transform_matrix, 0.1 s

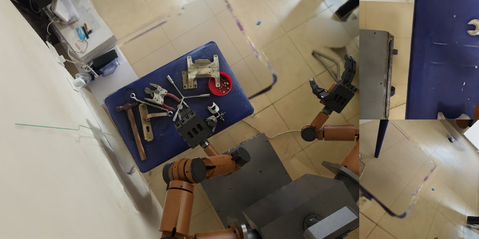R 332 -557 102, 78 -3 -63, 1 100 -4, 150, tips -94 -46 167, -184 -207 115, -160 -231 111, -37 -91 43, -19 -109 34. L 459 130 56, 6 -22 -97, 70 70 -11, 74, tips -94 69 153, -119 145 154, -93 162 150, -37 91 42, -18 109 35. Camera 376 268 1474, 9 -5 -99, -49 -87 0
right matrix: -0.632 0.008 0.775 0.332 -0.022 0.999 -0.029 -0.557 -0.775 -0.036 -0.631 0.102; gripper: 0.150; thumb: -0.094 -0.046 0.167; index: -0.184 -0.207 0.115; middle: -0.160 -0.231 0.111; ring: -0.037 -0.091 0.043; little: -0.019 -0.109 0.034
left matrix: -0.710 0.701 0.062 0.459 0.677 0.704 -0.216 0.130 -0.195 -0.111 -0.974 0.056; gripper: 0.074; thumb: -0.094 0.069 0.153; index: -0.119 0.145 0.154; middle: -0.093 0.162 0.150; ring: -0.037 0.091 0.042; little: -0.018 0.109 0.035

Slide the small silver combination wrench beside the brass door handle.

right middle: -0.160 -0.231 0.112; ring: -0.038 -0.091 0.042
left matrix: -0.656 0.716 0.240 0.480 0.681 0.698 -0.222 0.169 -0.326 0.018 -0.945 0.062; gripper: 0.073; thumb: -0.093 0.070 0.153; index: -0.118 0.144 0.154; middle: -0.093 0.161 0.150; little: -0.019 0.109 0.034
